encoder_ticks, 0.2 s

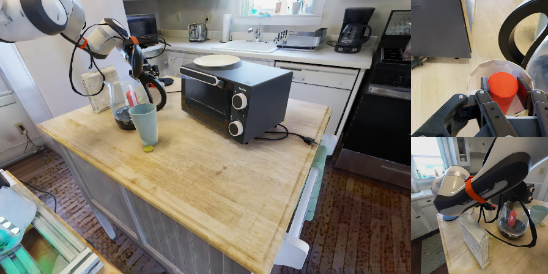R joints 30 64 -8 -51 -35 73 -47, 635 104 119, -26 -81 -52, -96 29 2, 39. Camera 33 -565 399, 69 47 -55, 54 -84 -4
2388,2780,1960,1473,1651,2878,1512,39

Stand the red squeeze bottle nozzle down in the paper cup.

2388,2780,1961,1473,1651,2878,1510,46
